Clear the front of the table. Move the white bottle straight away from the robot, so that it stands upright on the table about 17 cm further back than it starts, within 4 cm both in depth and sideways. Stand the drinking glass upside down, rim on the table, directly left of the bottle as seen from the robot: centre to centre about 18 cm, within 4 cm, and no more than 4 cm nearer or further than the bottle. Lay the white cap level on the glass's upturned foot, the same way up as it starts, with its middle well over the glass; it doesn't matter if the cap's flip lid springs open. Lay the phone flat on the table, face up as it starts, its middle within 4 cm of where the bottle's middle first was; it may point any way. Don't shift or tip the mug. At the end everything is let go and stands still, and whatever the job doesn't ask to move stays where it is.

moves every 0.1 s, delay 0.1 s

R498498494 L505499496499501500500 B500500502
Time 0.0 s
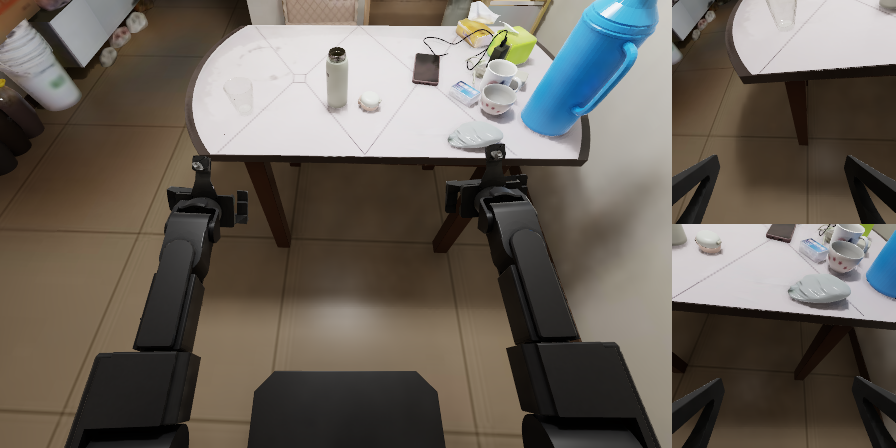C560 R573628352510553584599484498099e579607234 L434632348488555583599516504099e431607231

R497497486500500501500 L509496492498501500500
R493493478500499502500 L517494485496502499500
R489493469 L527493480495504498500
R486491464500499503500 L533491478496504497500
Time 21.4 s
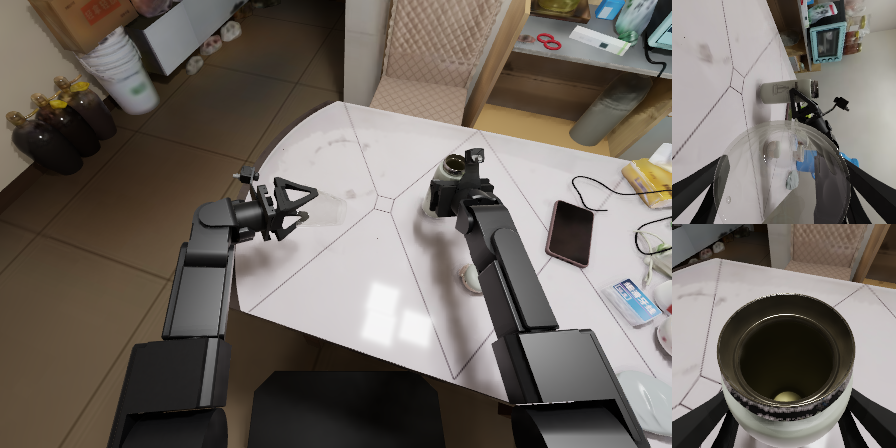C559 R562628357495549587600500506066e579601239 L489615333588524540528404497083e444603235

R507497507 L506498494498500487490
R507496506 L502501496498500491490
R507496507 L502502497498499492490
R507498505 L504498498499498489490
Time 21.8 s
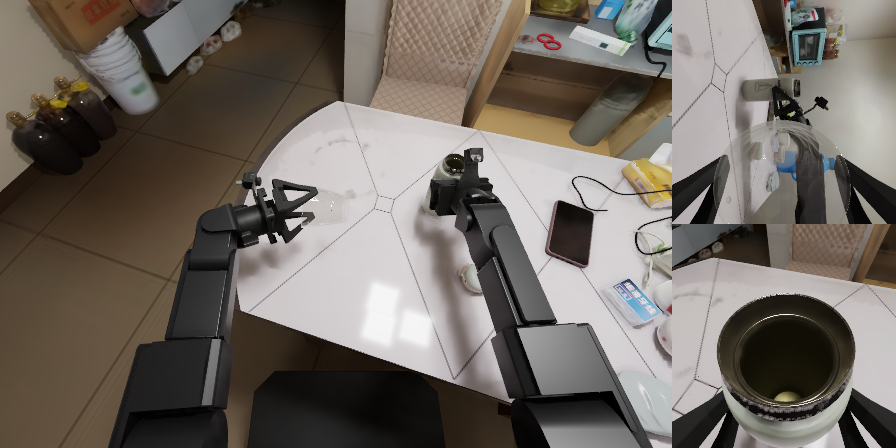C559 R562629359495549587600500505066e579601241 L490614333591511541512401499083e444603234

R507499505 L505497498499498490490e501500497
R506501504 L504500497498499492490e497499497
R506501503 L503503495
R506501501 L500503496
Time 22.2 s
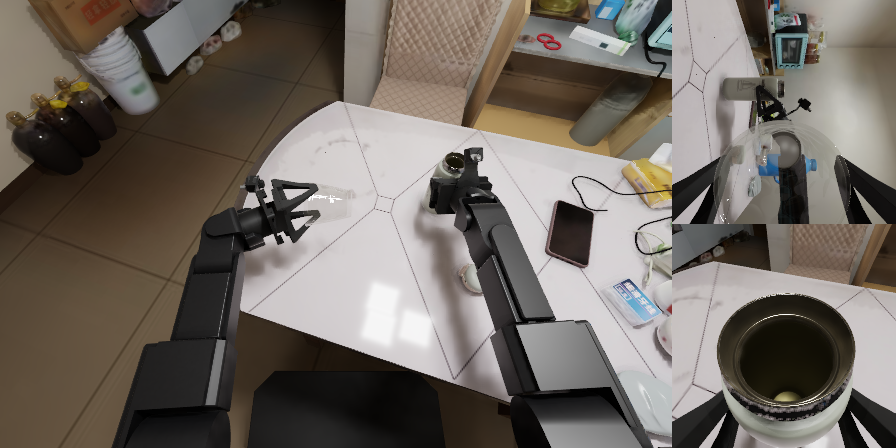C559 R562629360495547588600500505066e579601241 L492612333591500543500400500083e445604234

R505501500 L500502497
R506501500 L500501497
R505501500 L501501497
R505501500 L501501497
R505501500 L500500497
R504500500 L500500498
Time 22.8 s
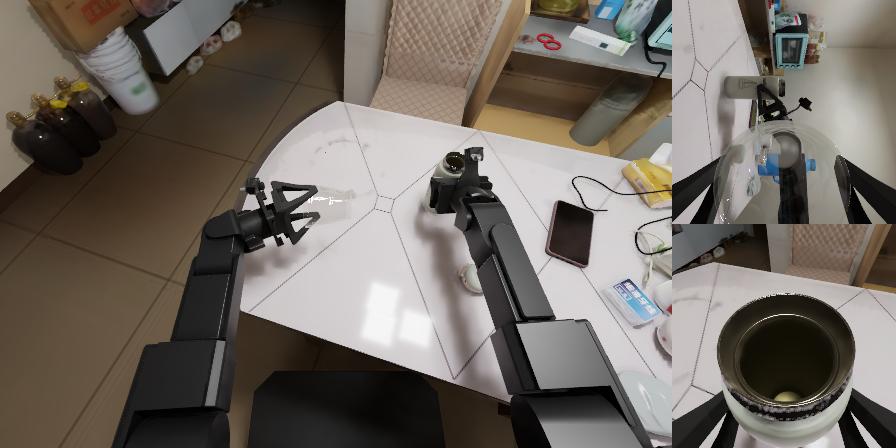C559 R563629360495547588600500506066e579601242 L491613333591500542500400501083e445604234

R502501500
R501500500
R501501499
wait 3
R501500500500500500535
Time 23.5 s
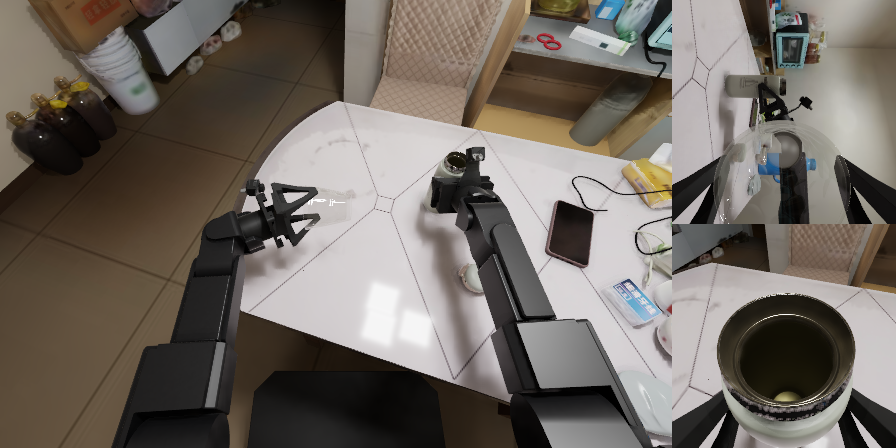C559 R563629360495547588600500505066e579601242 L491613332591500542500400501083e445604234

R501500500500500500535
R500499500500500500529
R499496501501500500509
R498496501
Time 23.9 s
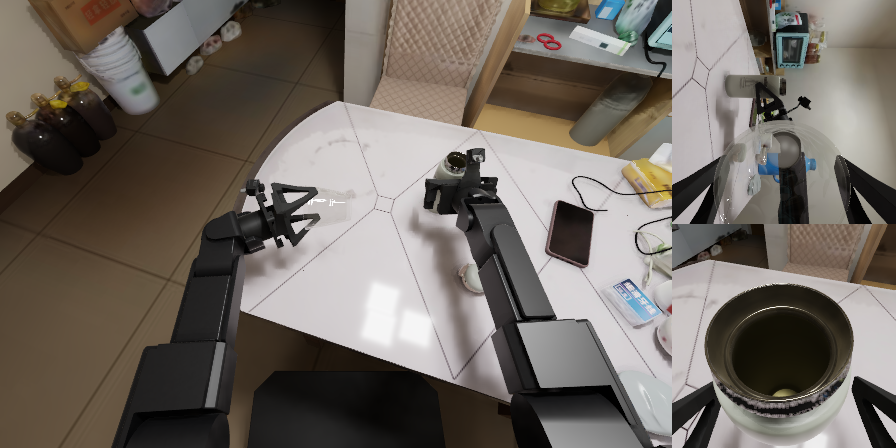C559 R564630360496548588600500504098e579601242 L491613332591500542500400501083e445604234

R498496501
R498497500
R498495493500499502500
R499491487499499504500
R501484476499498506500
R504483467498498507500
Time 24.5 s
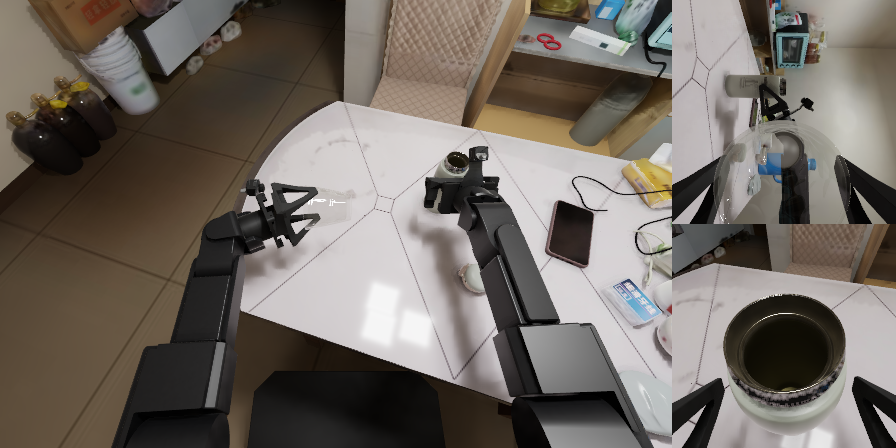C559 R563628358493549587600505505099e579601239 L491613332591500542500400501083e445604234

R505486476499499504500
R500483479499498506500
R492482474497496511500
R496478479500497509500
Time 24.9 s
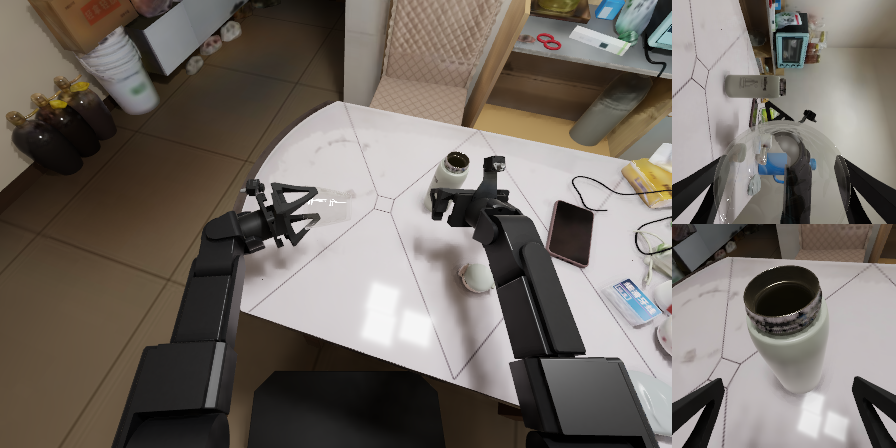C559 R563625348486553584599514507099e581602231 L491613332591500542500400501083e445604234

R493488478497497511500
R485490481495496515500
R479488484496495516500
R476492487495495517500
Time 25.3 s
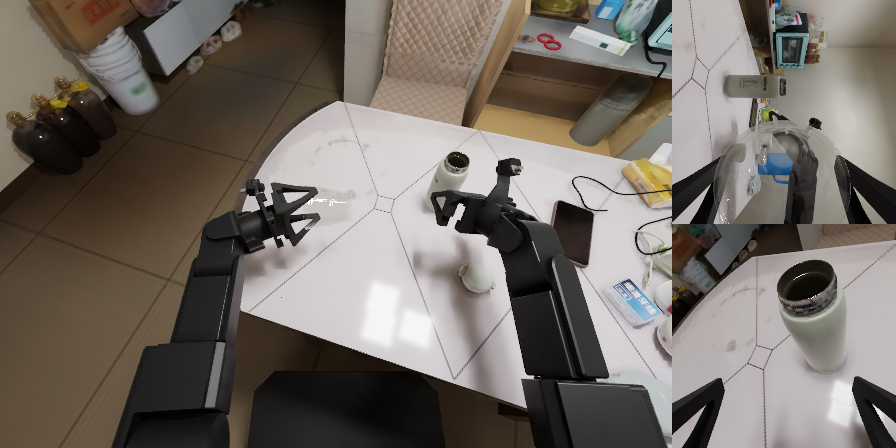C559 R558619340470553579593535512099e581602224 L491613332591500542500400501083e445604234

R473496489494495519500
R472496491494495519500
R473498491494495518500
R473498492494495518500
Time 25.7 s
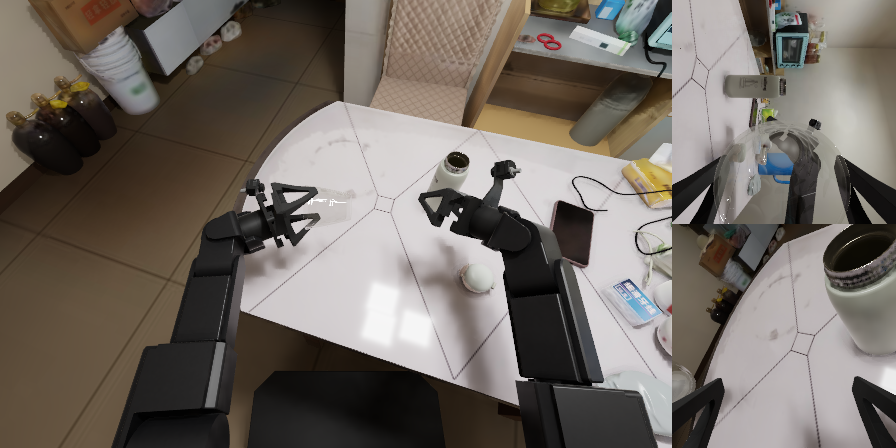C559 R548616335450549572579559515099e578603223 L491613332591500542500400501083e445604234

R473499492493495518500
R473501493493495518500
R473501493493495518496
R473501493493495519500
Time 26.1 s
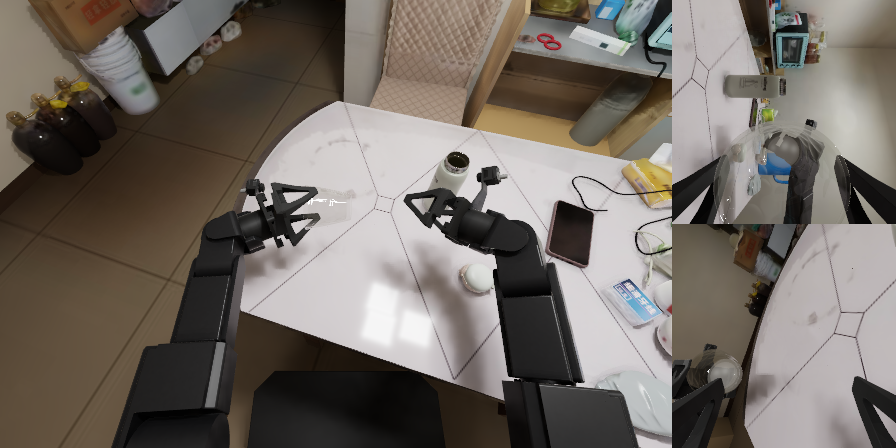C559 R539615332435541564563576515099e574603223 L491613332591500542500400501083e445604234

R473500493493495519500
R473500494493494518500
R472499494493494518500
R473498496493495518500
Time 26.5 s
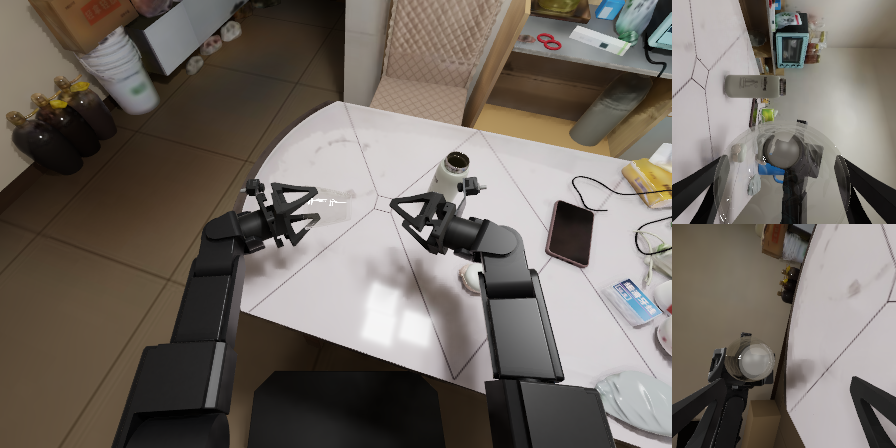C559 R528614327419526553537592511095e569604223 L491613332591500542500400501083e445604234

R481499498496497511500e498500504
R483500499496498510500e501500504
R482499495496495510500
R482501495496495509500
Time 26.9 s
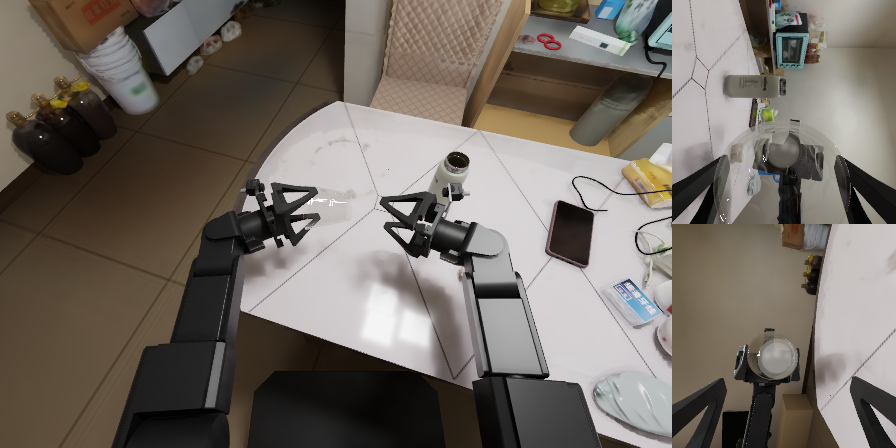C559 R521613326414514549519598506095e567605224 L491613332591500542500400501083e445604234

R487501498497497506500
R485498499498497506500
R484497499498497507500e503499505
R484498499498497506500e505499505
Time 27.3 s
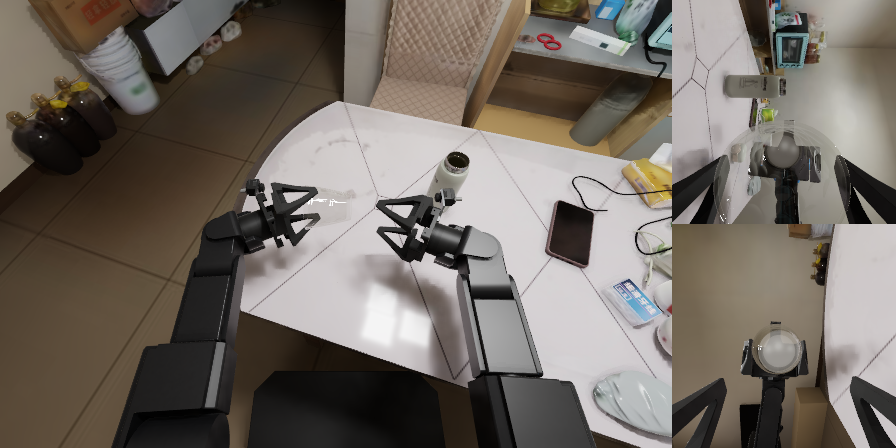C559 R519614325412509546512599503095e566605224 L491613332591500542500400501083e445604234

R485501496498496504500
R491500498498497505500
R489499498498497505500
R490499499498498504500
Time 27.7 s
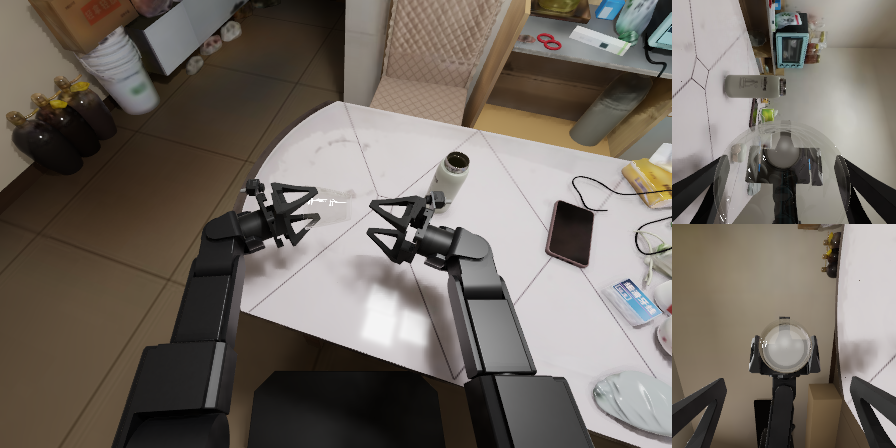C559 R515613324410503543503600500095e566605225 L491613332591500542500400501083e445604234

R491498500499498503500e505499504
R491498500e505499504
R493500499
hold
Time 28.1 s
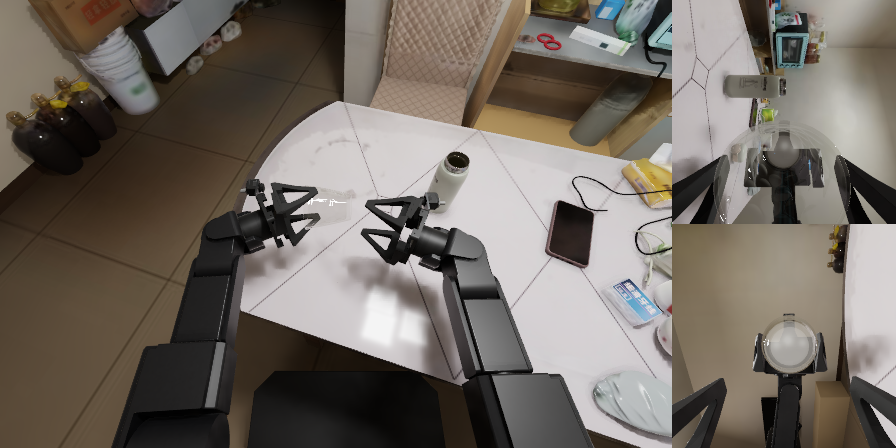C559 R513612323409499542499600499095e567605226 L491613332591500542500400501083e445604234

R498500501
R498500501
R498500500
hold
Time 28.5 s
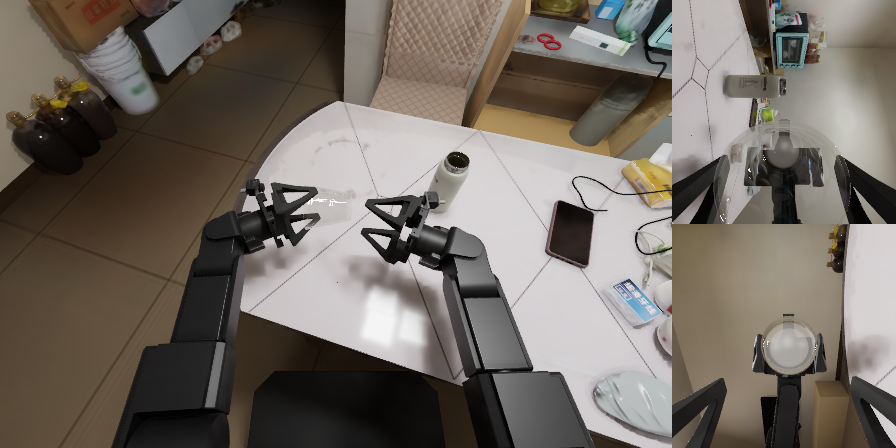C559 R513612324409500542499600499095e567604226 L491613332591500542500400501083e445604234

hold
hold
R495500503
R490500506501500499500
R482499510
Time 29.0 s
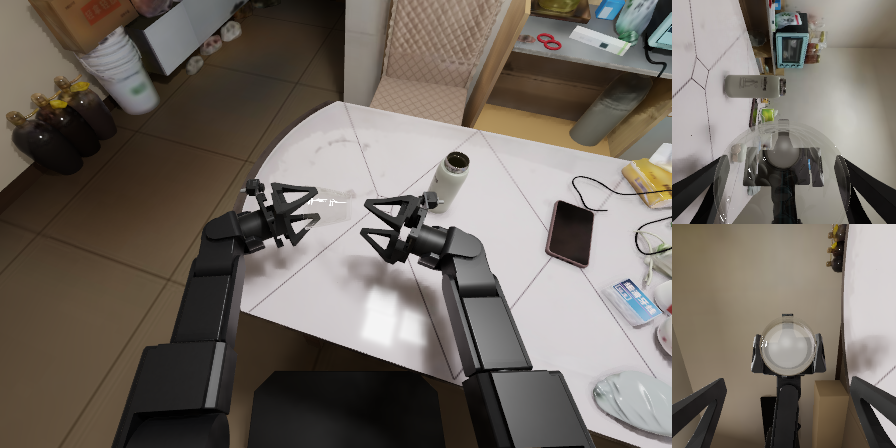C559 R512613324409500542500600499095e567604227 L491613332591500542500400501083e445604234

R478499511
R480498508e497499512
R482498506e500499510
R485500503
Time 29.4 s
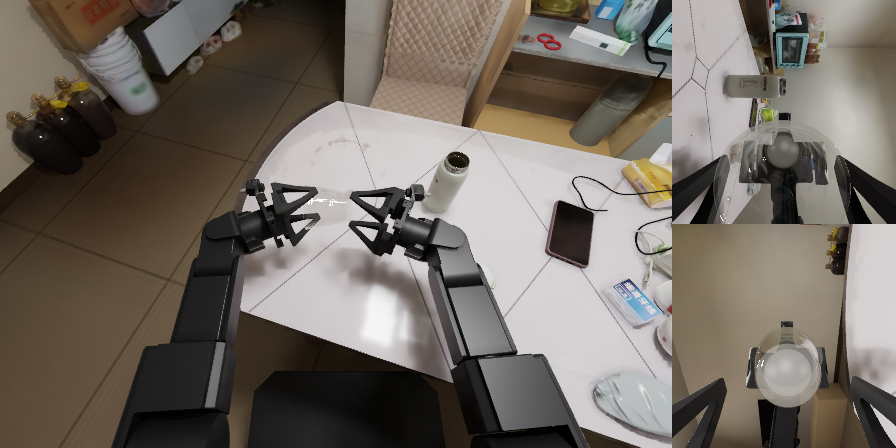C559 R506613328409501542501600500095e565604232 L491613332591500542500400501083e445604234

R489501505
R489499504
R490499503e503499506
R488498502e503499506
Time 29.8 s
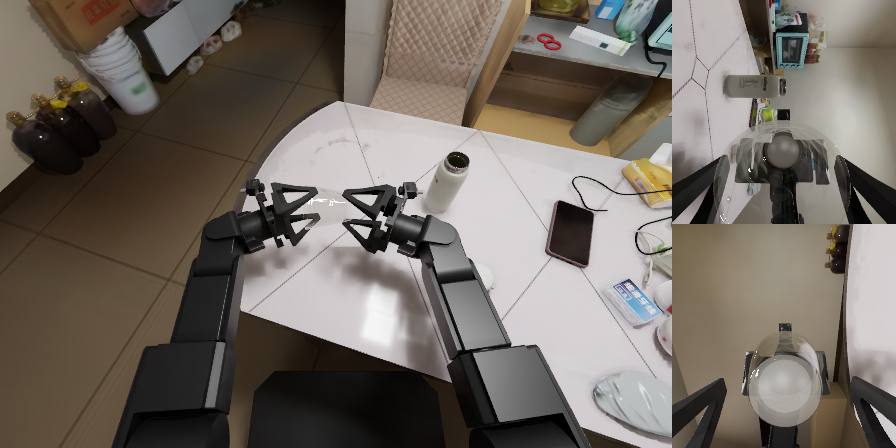C559 R503613330409501542501600499095e566604234 L491613332591500542500400501083e445604234

R489498501
R495500504
R494499504
R495499502500500500460
